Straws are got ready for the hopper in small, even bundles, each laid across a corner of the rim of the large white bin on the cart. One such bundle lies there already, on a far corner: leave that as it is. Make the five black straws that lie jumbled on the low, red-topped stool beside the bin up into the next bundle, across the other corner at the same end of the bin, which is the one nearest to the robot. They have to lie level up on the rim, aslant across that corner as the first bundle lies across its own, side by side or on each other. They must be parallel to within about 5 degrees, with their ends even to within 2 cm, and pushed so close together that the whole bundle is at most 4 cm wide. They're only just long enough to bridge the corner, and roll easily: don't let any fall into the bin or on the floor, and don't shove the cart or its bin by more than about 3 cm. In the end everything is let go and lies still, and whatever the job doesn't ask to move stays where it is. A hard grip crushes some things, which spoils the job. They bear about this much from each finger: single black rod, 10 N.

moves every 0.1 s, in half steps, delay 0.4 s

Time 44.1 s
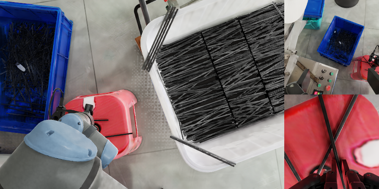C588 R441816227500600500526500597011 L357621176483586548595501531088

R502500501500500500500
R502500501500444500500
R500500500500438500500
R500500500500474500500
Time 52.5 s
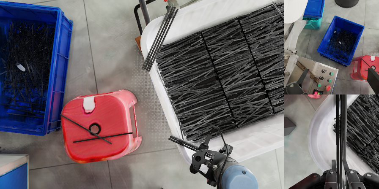C588 R549765199500600500541500591011 L357621176483586548595501531088

R475496523
R446492550
R415488573
R382482587
R352476591
R324470586
R302466574
R286462553
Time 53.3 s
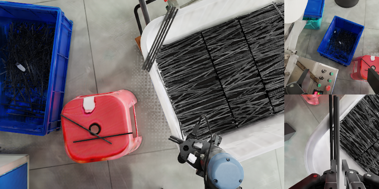C588 R538764208500600500541500591011 L357621176483586548595501531088

R278458530
R281454504
R295454485
R315458469
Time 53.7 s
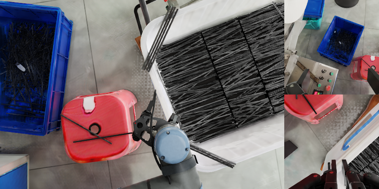C588 R505759222500600500541500591011 L357621176483586548595501531088

R346464463
R385470464
R429480476
R467490488
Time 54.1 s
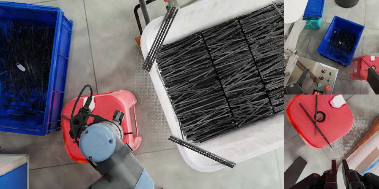C588 R467751223500600500541500591011 L357621176483586548595501531088

R490498497
hold
hold
hold
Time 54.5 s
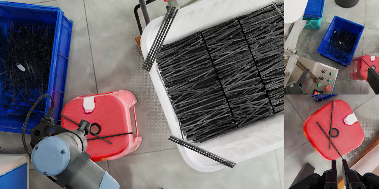C588 R448746217500600500541500591011 L357621176483586548595501531088

R495508501500498500500
R484534504500490500500
R472570505500480500500
R463608504500470500500
R464636498500462500500
R468658491500458500500
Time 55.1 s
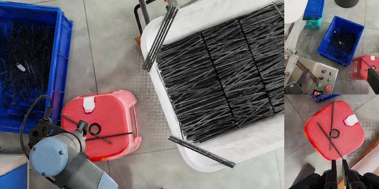C588 R447747217500600500540500591011 L357621176483586548595501531088

R480670479500456500500
R491672472500456500500
R506662465498458499500
R515640465498464499500
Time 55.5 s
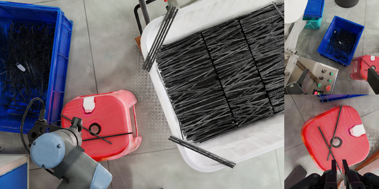C588 R440766217500600500522500598011 L357621176483586548595501531088

R519608467498472499500
R513568477500482500500
R507530488500492500500
R502508497
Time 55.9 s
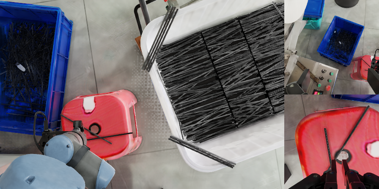C588 R439796213500600500495500600011 L357621176483586548595501531088

hold
hold
hold
R499492502500502500500
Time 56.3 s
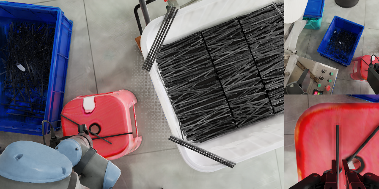C588 R441808209500600500485500599011 L357621176483586548595501531088

R493464512500510500500
R486424524500520500500
R484382537500530500500
R488354537500538500500
R499334534500542500500
R511328525502544501500
R524332518502544501500
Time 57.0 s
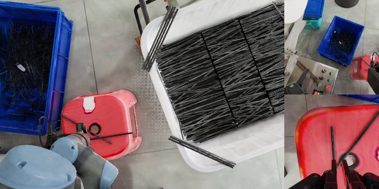C588 R440799212500600500493500600011 L357621176483586548595501531088

R534346508500542500500
R537368503500536500500
R534400496500528500500
R524438495500518500500
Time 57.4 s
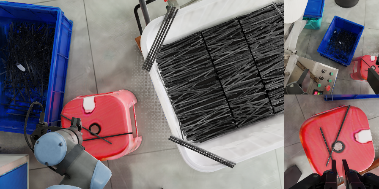C588 R440770217500600500519500598011 L357621176483586548595501531088

R513474498500508500500
R504492500
hold
hold
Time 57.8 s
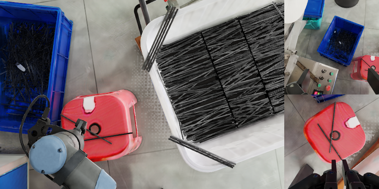C588 R446748217500600500539500592011 L357621176483586548595501531088

hold
R497508501
R487530502500492500500
R475564507500482500500
R464596507500472500500
R461624503500468500500
R464646495500462500500
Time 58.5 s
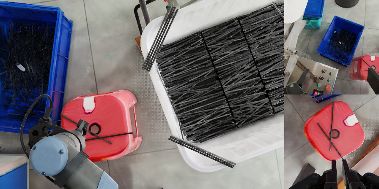C588 R447747217500600500541500591011 L357621176483586548595501531088

R473662487500460500500
R485668478500458500500
R499664469500460500500
R509652464500464500500
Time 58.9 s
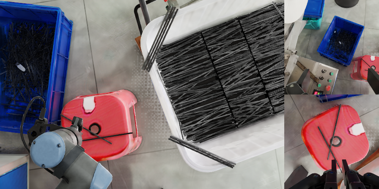C588 R441765218500600500525500597011 L357621176483586548595501531088

R516630463500468500500
R518600469500476500500
R514562480500484500500
R507528492500494500500
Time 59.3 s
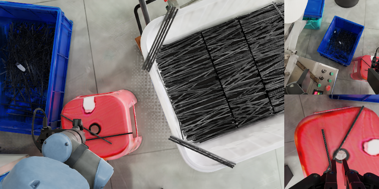C588 R439794214500600500499500600011 L357621176483586548595501531088

R501508498
hold
hold
hold
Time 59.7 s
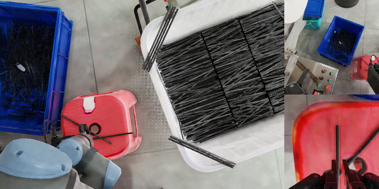C588 R441811209500600500485500599011 L357621176483586548595501531088

hold
R500504500
R500508500
R500510500
R500510500
R500508500
R500508500
R500506500
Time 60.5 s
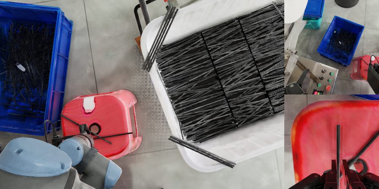C588 R441812209500600500485500599011 L357621176483586548595501531088

R500506500
R500504500
R500506500
R500506500
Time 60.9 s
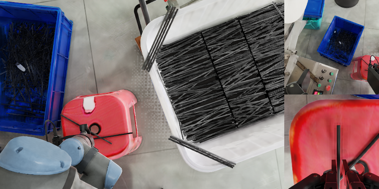C588 R441814209500600500485500599011 L357621176483586548595501531088

R500506500
R500506500
R500506500
R498506499
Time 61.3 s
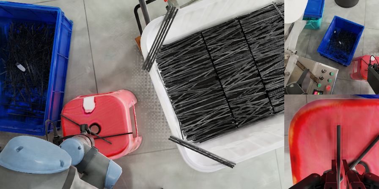C588 R441815209500600500485500599011 L357621176483586548595501531088

R498504499
R500504500
hold
hold
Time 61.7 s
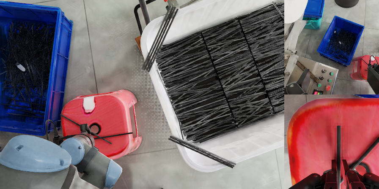C588 R441816209500600500485500599011 L357621176483586548595501531088

hold
hold
R500500500500520500500
R500500500500540500500
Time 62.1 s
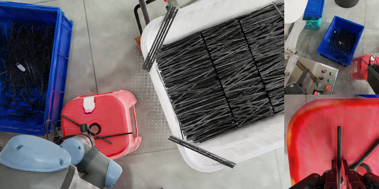C588 R441816209500600500485500599011 L357621176483586548595501531088

R500500500500556500500
R500500500500556500500
R500500500500556500500
R500500500500556500500
R500500500500556500500
R500500500500556500500
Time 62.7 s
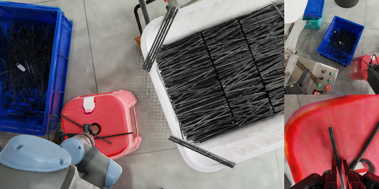C588 R441816209500600500509500600011 L357621176483586548595501531088

R500500500500556500500
R500500500500556500500
R502500501500498500500
R502500501500442500500
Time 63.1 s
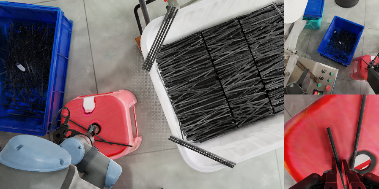C588 R441816209500600500544500590011 L357621176483586548595501531088

R502500501500438500500
R500500500500476500500
hold
hold
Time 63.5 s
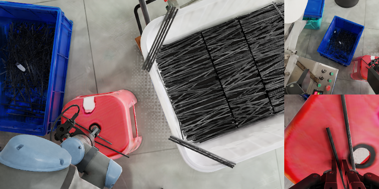C588 R441816209500600500558500582011 L357621176483586548595501531088

R500500500500500500494
R500500500500500500494
R500500500500500500494
hold
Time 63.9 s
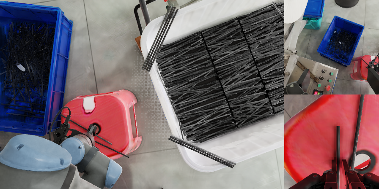C588 R441816209499600500542500591011 L357621176483586548595501531088

R500488500
R500476500
R500472500
R497484501
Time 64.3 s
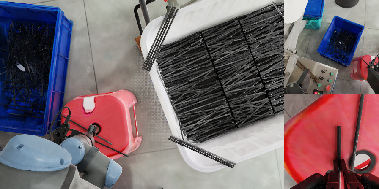C588 R441816209500600500542500591005 L357621176483586548595501531088

R497494501
hold
hold
R498490503
R504468509
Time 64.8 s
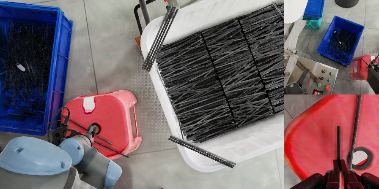C588 R441813209500600500542500591005 L357621176483586548595501531088

R512436516
R522402522
R531378522
R545360521
R559352513
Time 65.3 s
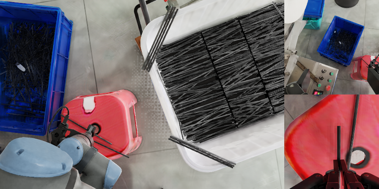C588 R442809210500600500542500591005 L357621176483586548595501531088

R573350505
R583358492
R591370482
R591388474
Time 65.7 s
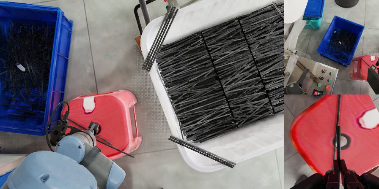C588 R448787213500600500542500591005 L357621176483586548595501531088

R584406470
R572426470
R557448473
R536470481
